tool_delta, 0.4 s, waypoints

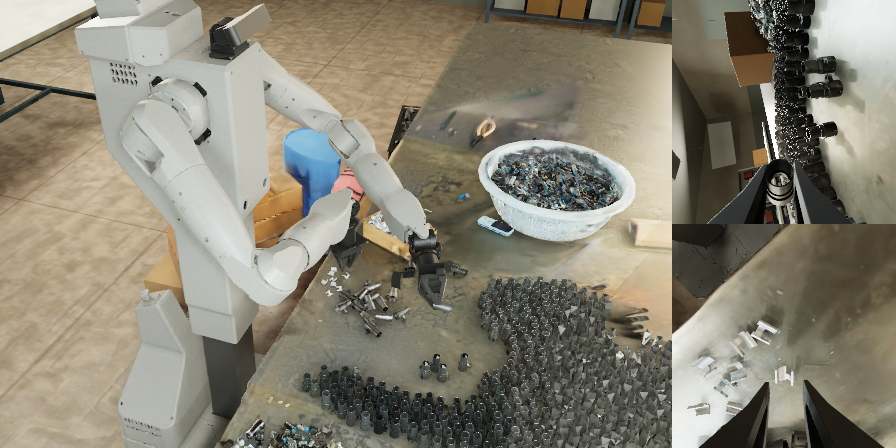R 27 1273 1645, 1 100 0, 84 -1 54, 25. L 255 1197 1391, 8 24 -97, 5 97 24, 19. Camera 1310, 0 56 83, 100 0 0

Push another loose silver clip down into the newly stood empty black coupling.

R505498526499500500499 L500500500500500500496
